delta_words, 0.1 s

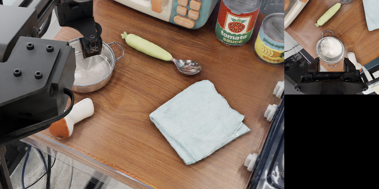R -83 480 414, -9 99 11, 34 14 -93, 56. Camera 597, 0 84 54, 100 0 0

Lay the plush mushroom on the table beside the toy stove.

R left 9 down 10 near 29 tipnear 1 ccw 6 tipright 1
